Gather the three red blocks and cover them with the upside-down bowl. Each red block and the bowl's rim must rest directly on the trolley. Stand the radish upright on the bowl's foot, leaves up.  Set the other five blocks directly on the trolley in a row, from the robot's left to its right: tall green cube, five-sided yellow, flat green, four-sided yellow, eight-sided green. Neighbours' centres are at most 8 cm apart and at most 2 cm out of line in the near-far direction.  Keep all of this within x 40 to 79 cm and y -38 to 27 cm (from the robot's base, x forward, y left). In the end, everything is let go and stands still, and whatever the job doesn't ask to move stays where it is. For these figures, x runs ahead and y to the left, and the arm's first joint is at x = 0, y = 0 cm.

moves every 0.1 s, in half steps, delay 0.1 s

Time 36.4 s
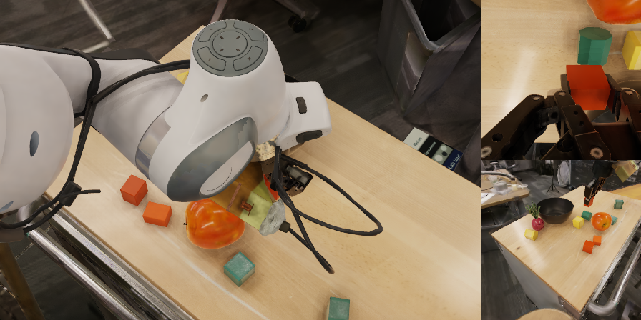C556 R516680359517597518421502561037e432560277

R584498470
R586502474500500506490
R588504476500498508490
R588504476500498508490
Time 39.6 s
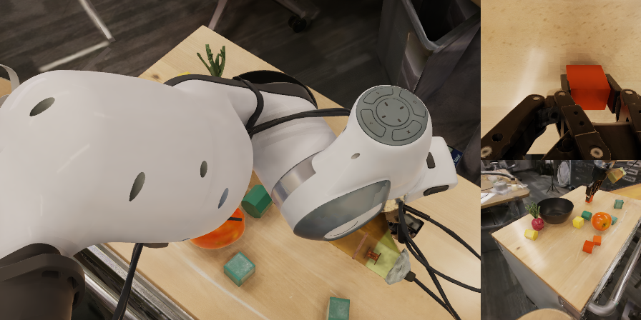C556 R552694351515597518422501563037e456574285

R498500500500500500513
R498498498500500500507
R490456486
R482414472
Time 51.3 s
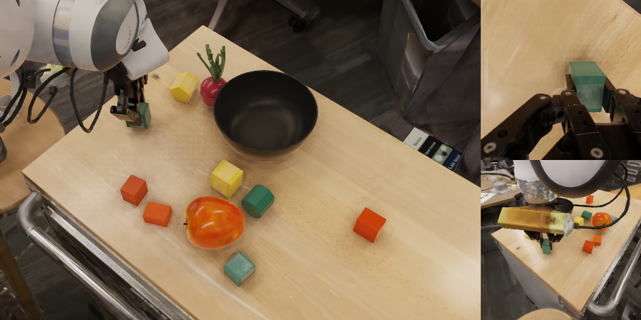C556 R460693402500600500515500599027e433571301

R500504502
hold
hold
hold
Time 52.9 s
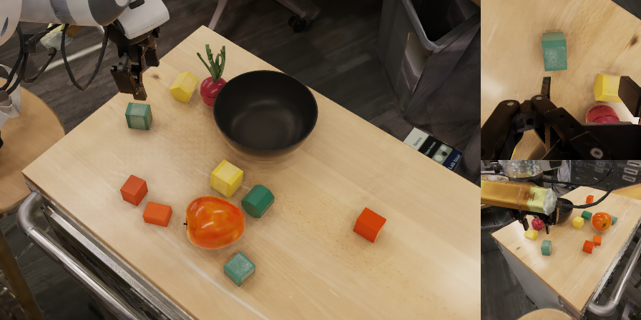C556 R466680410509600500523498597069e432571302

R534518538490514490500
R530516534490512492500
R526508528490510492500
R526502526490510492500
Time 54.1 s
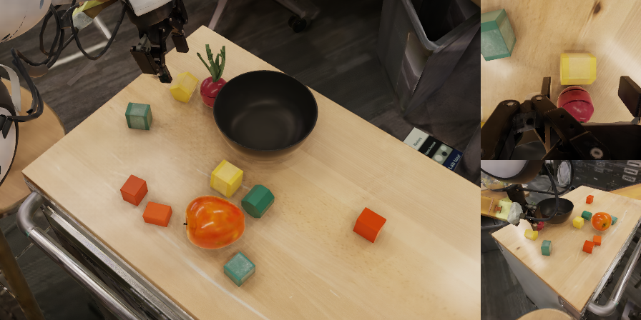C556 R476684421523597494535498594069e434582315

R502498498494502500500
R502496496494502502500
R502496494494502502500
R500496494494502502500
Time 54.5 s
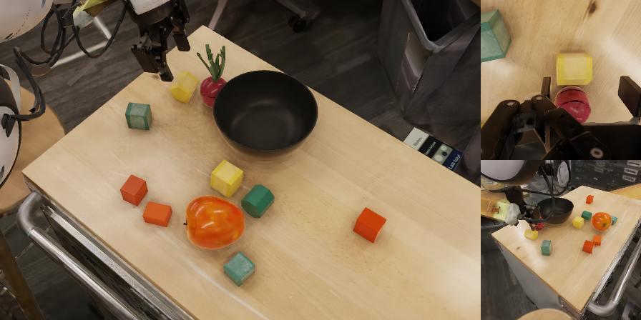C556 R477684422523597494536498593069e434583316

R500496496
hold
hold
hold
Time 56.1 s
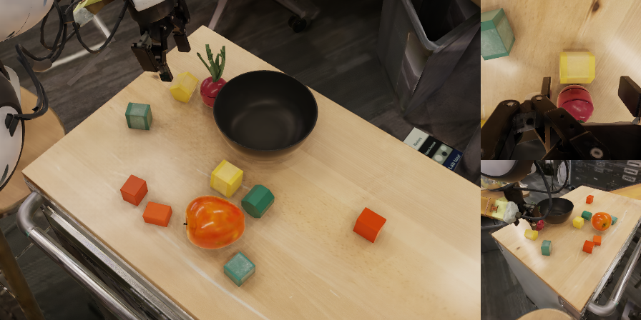C556 R477684422522597491537501593069e434584317

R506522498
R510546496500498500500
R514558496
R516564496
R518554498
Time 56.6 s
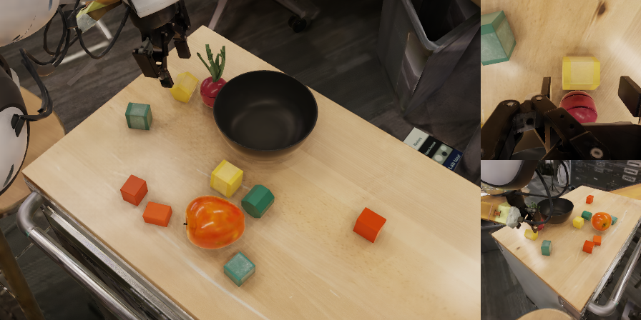C556 R477688421521597489537502593069e435585318

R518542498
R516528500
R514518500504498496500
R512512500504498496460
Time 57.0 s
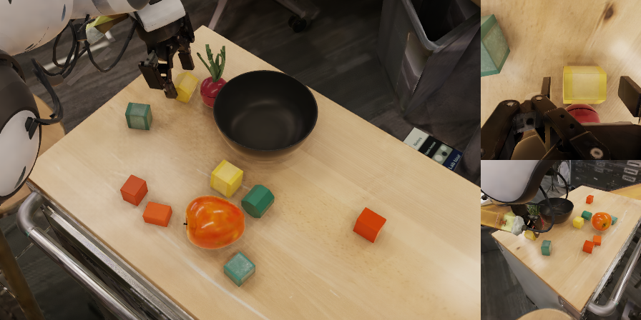C556 R478694421520597489537503593069e436587319

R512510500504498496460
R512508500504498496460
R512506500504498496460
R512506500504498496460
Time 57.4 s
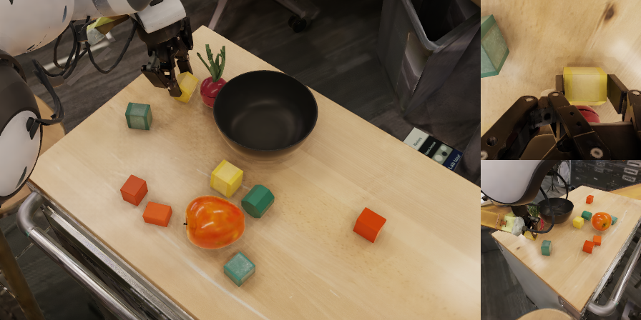C556 R478695421520597489537503593043e436588319

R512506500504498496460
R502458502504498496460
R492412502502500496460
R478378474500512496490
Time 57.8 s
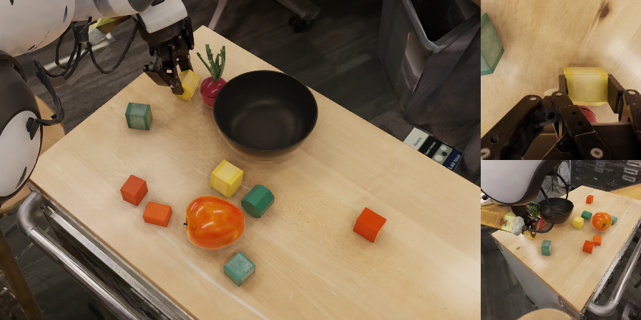C556 R479694422521597491536501593041e436587319

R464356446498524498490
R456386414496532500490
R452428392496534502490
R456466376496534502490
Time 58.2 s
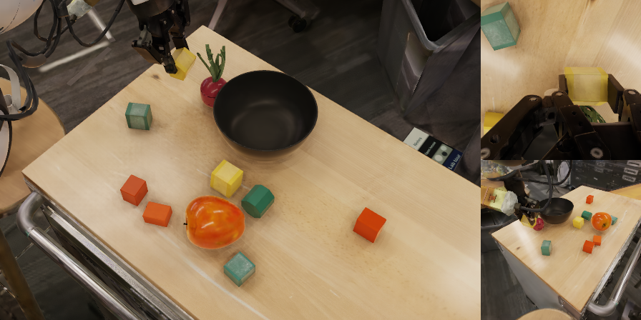C556 R477677418522597491543499590041e433579313

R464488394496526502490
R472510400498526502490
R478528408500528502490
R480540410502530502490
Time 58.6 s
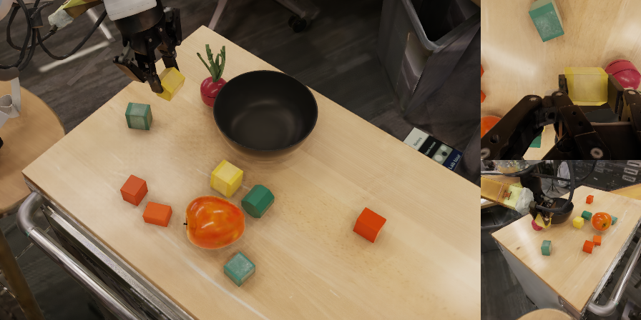C556 R473677405521597486553501585041e430572305

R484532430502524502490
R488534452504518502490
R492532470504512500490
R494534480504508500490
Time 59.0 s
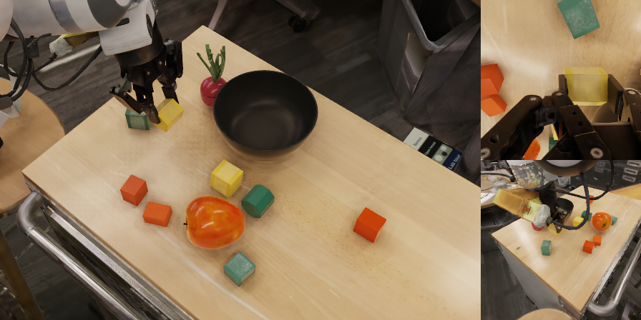C556 R473684396519597484560501580041e429570302

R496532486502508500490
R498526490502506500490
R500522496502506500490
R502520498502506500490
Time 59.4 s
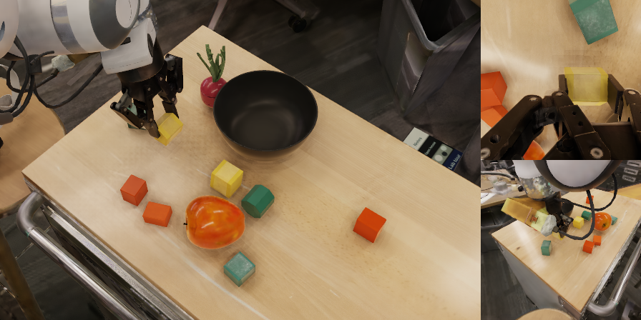C556 R472689393518597484561501579041e429570302

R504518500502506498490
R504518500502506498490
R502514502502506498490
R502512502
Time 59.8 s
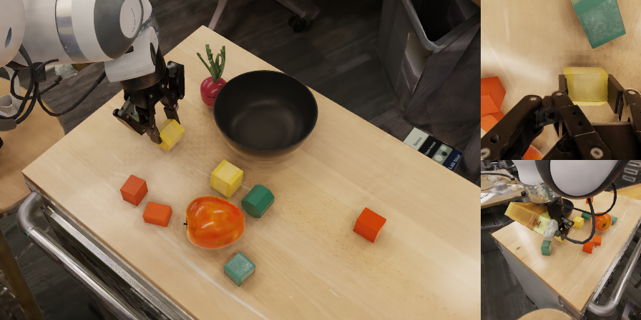C556 R472692392518597484561501579041e430570302

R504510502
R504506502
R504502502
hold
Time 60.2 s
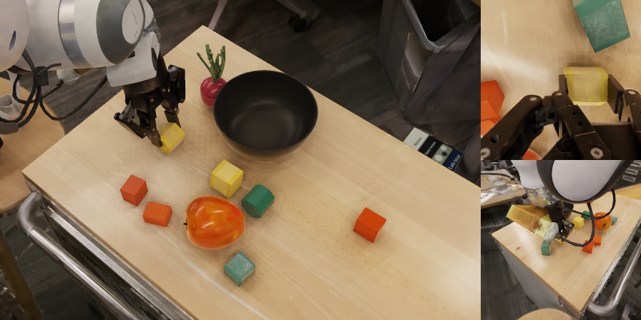C556 R473694392518597484561501579040e430571303

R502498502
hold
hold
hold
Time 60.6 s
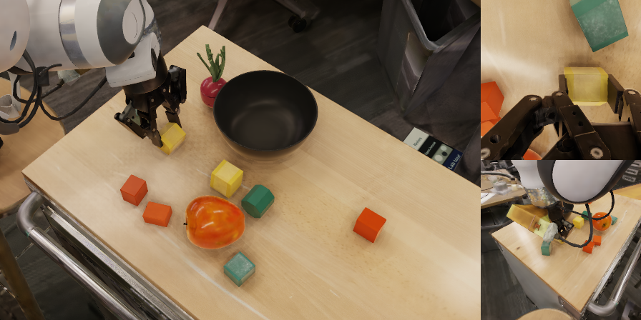C556 R473694392518597485563501578040e430571303

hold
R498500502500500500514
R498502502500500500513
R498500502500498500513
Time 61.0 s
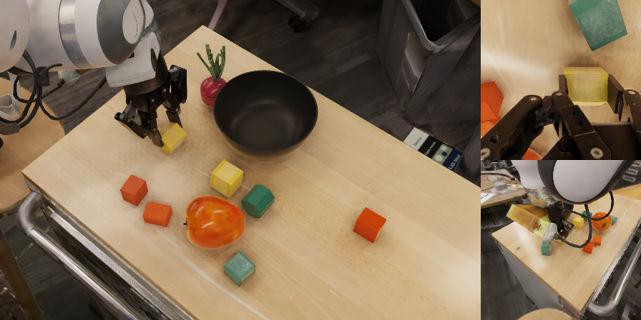C556 R473694392519597485563500577044e430571303

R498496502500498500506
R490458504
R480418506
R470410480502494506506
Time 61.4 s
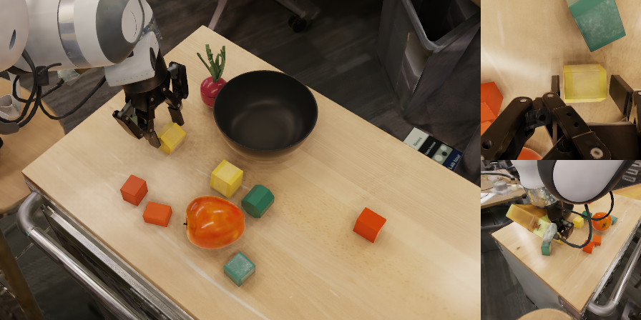C556 R473693393519597485563499578053e430570302

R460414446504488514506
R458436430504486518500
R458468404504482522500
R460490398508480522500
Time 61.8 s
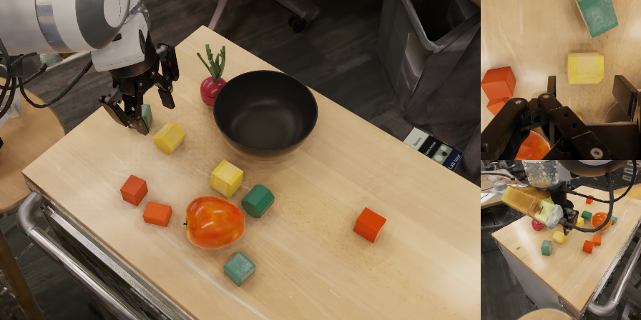C556 R470683392518598489561498580060e427566296

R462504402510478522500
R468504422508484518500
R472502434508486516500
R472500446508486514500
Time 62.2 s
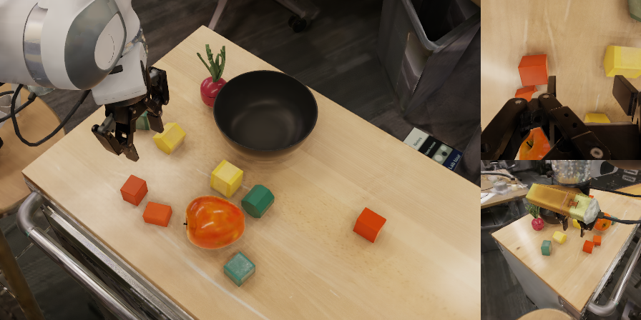C556 R466683379509599493554501584060e424561285

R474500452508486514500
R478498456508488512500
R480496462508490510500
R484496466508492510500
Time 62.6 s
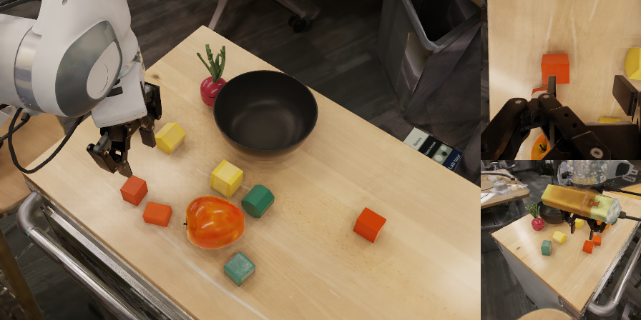C556 R464684373505600496549501587060e422559280

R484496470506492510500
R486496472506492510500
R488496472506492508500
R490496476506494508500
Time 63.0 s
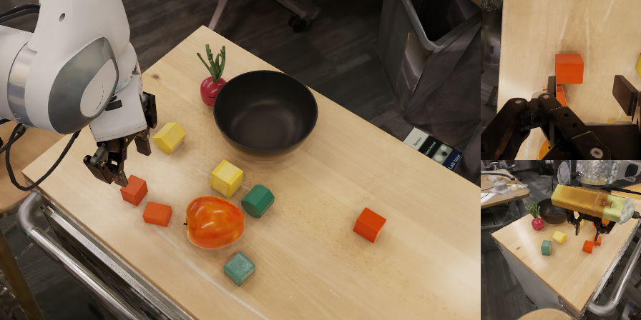C556 R462685369503600498547501588060e420558277

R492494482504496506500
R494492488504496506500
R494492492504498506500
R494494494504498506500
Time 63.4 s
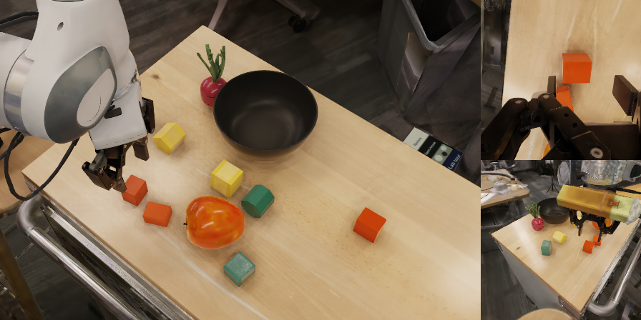C556 R462685368502600498546501589060e419558275

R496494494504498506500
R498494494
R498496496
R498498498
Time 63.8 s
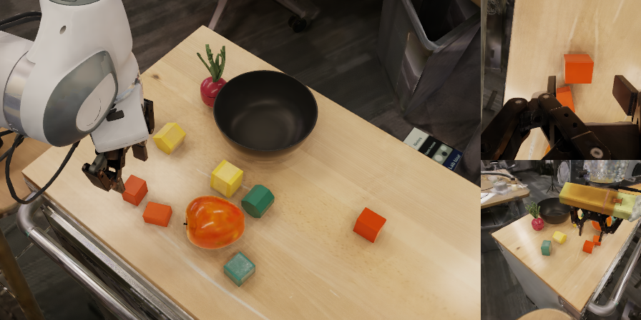C556 R461684367500600500545500589060e419557274

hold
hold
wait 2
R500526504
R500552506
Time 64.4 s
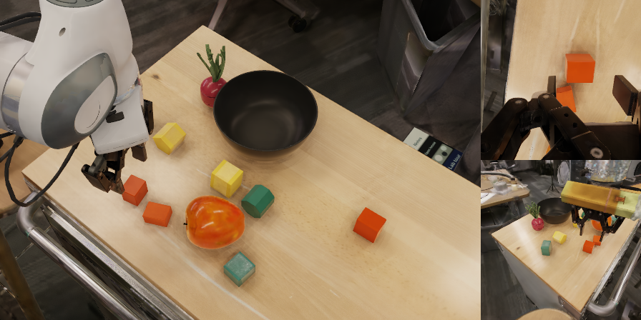C556 R461684367500600500545500589060e419557274

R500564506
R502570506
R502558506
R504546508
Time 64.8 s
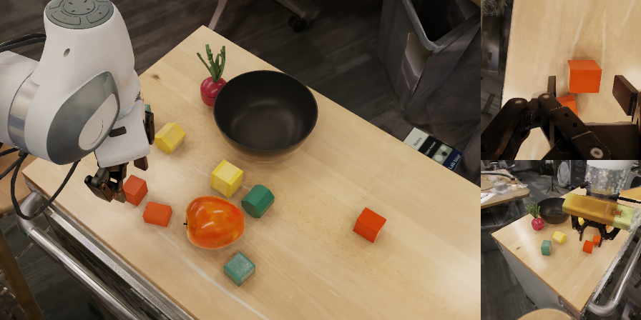C556 R461691366499600501545499589060e421558277

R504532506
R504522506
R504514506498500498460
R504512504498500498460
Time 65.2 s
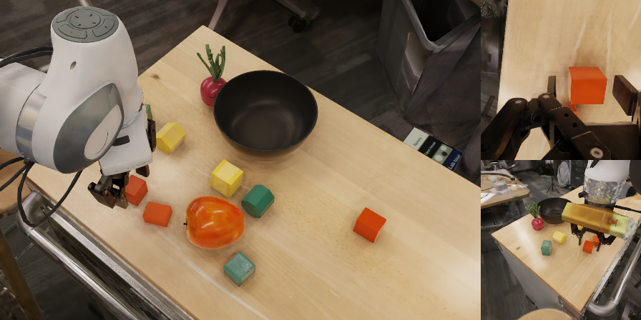C556 R461695367499600501545500589058e422559280

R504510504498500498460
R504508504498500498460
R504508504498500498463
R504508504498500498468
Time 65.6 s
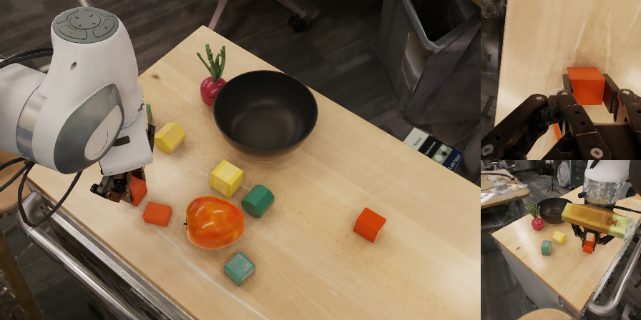C556 R461695367499600501545500589033e422559280

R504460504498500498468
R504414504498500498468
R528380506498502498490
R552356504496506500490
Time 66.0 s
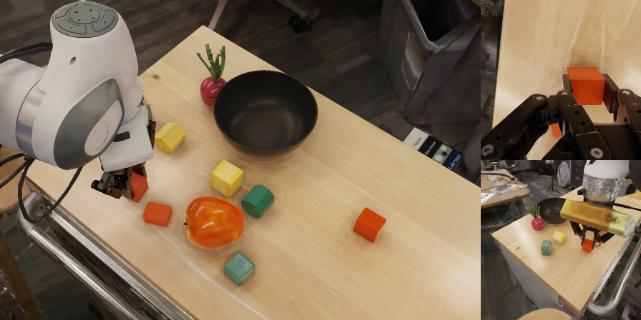C556 R462692368500600501545499589033e422559279

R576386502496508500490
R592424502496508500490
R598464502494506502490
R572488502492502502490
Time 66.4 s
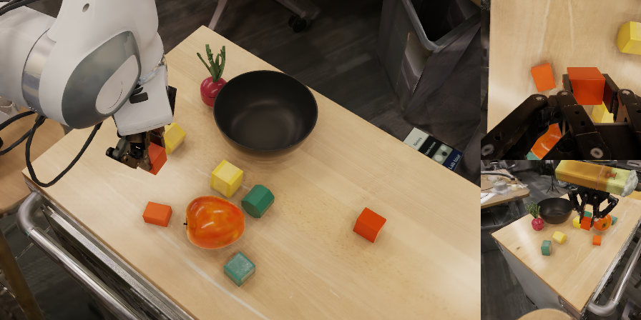C556 R472676370501600503549497587033e420557274

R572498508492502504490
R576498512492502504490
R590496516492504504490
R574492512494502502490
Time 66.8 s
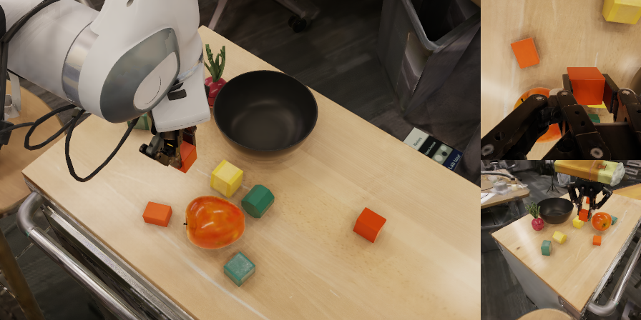C556 R483676370501600503551497586033e424559278

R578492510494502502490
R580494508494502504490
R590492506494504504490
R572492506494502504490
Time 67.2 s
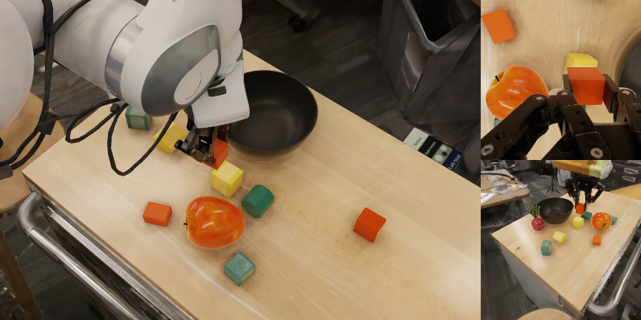C556 R495676371502600503554497584033e429561282

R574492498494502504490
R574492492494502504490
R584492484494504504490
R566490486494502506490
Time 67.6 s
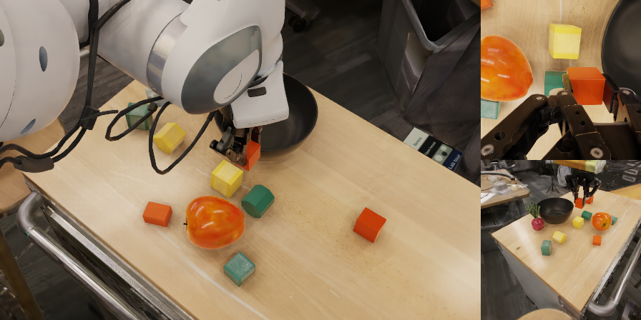C556 R507676371502600502556497583033e434563285

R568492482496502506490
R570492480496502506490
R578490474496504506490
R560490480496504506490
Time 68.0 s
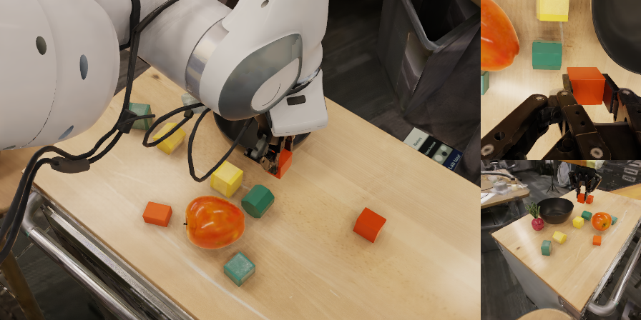C556 R518676367503600501558498581033e438565287

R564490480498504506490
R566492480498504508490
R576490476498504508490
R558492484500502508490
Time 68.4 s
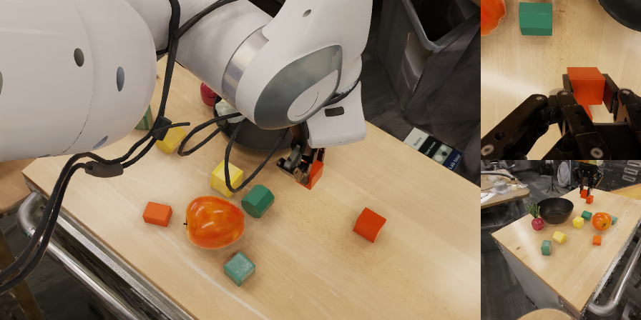C556 R529676362503600500560498580033e443568288

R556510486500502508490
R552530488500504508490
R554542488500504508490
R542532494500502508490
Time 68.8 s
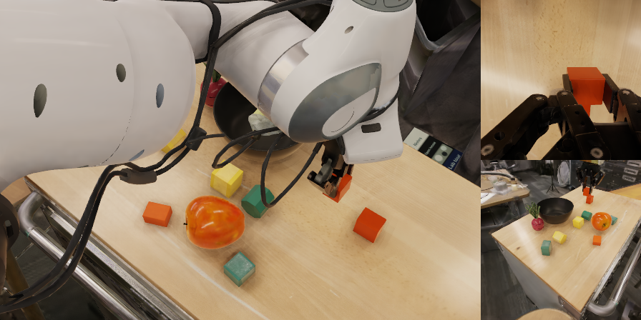C556 R538679357503600500562499578033e447570290

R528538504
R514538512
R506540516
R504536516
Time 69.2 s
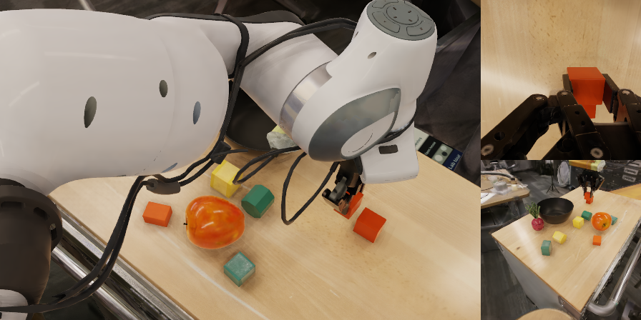C556 R542686355500600498563501577033e452574292

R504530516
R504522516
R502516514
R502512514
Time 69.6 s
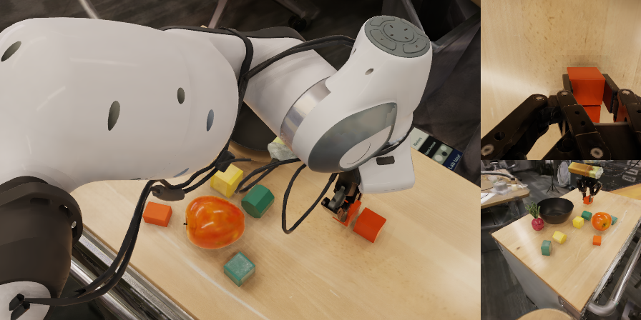C556 R543692355500600498563501577033e454576294

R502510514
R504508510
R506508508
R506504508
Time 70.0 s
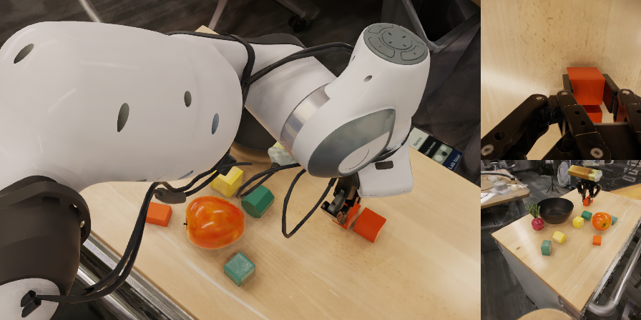C556 R543695355500600498563501577033e454577295

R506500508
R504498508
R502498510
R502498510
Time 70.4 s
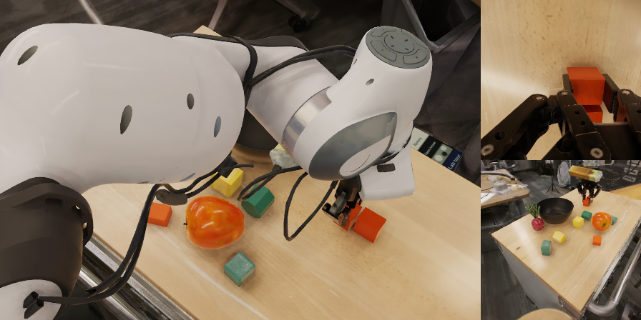C556 R543695355500600499563501578033e455578295

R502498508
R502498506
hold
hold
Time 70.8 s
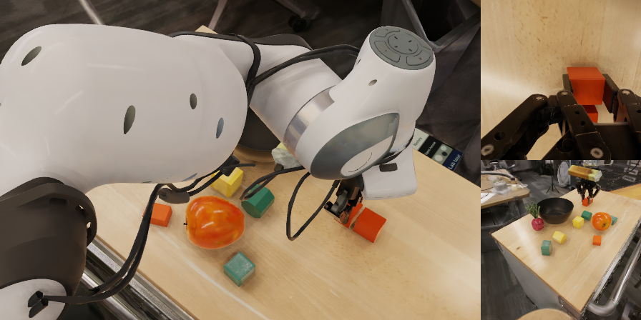C556 R544695356500600500563500578033e455578295

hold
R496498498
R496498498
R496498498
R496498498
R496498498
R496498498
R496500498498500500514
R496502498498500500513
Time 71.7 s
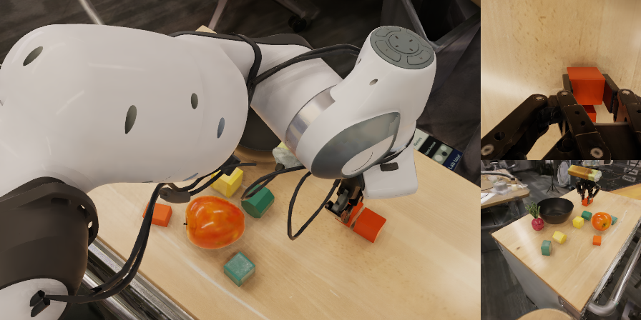C556 R544695357500600500563500578033e455578295

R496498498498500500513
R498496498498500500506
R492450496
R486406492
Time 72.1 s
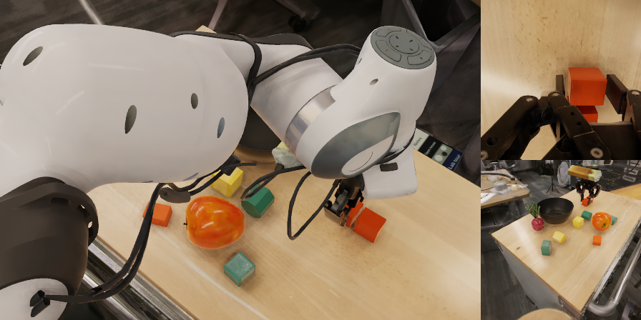C556 R544695356499600500563501578046e455578295

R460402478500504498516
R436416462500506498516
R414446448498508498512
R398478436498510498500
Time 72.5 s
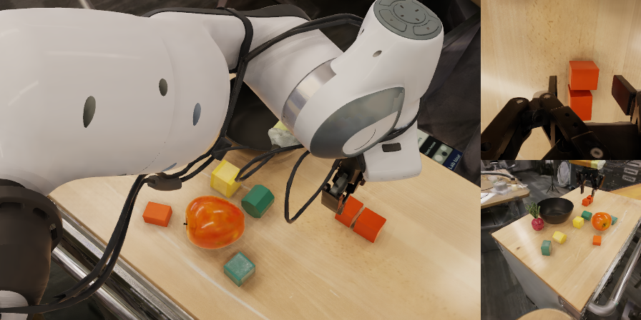C556 R541683356498600501563500578060e451573291

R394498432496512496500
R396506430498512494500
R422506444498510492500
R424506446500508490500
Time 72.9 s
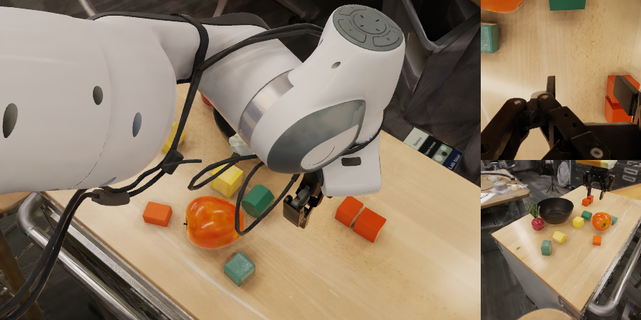C556 R527682349496600500566503575061e442566285

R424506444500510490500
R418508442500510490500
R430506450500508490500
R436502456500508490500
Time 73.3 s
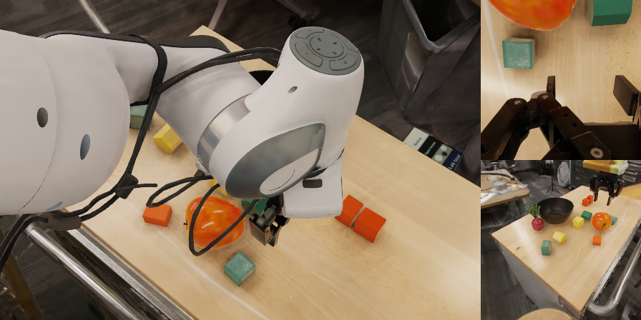C556 R517684343495600499568504573061e436562279

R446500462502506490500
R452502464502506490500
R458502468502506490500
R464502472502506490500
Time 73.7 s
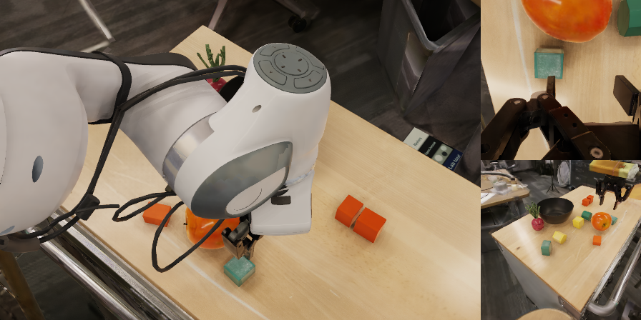C556 R509684339495600499570504572061e431559275

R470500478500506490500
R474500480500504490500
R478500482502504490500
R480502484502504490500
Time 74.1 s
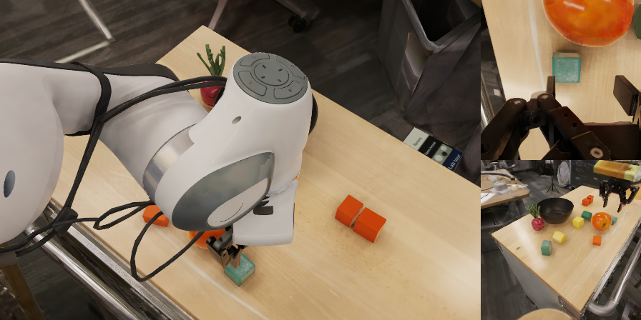C556 R505685336496600499571504571061e428558272

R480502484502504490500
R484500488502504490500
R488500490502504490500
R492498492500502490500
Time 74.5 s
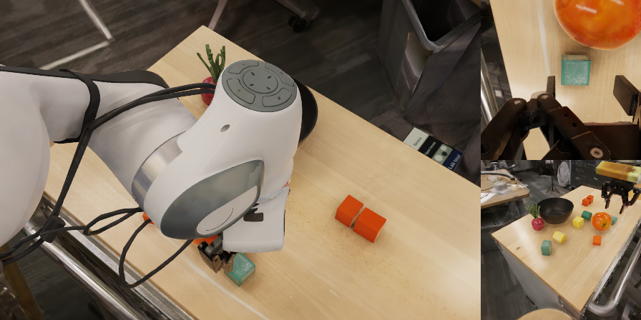C556 R503685335496600499571503570061e427558270

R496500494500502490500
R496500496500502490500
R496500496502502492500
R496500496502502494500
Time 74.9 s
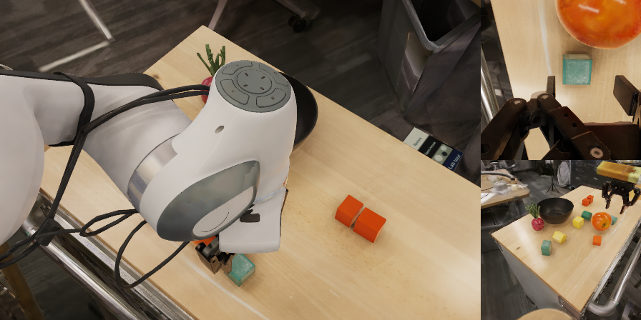C556 R502685334497600499571502570061e426558270

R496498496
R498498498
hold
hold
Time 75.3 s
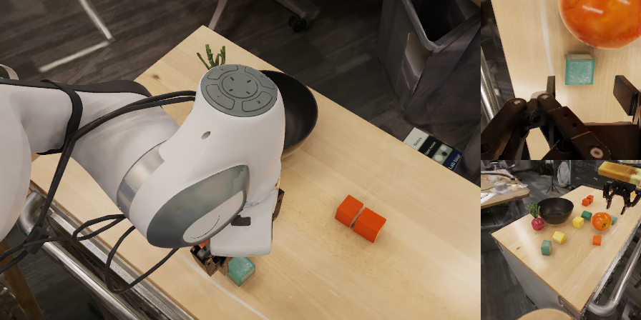C556 R502685334500600500572500569061e425557268

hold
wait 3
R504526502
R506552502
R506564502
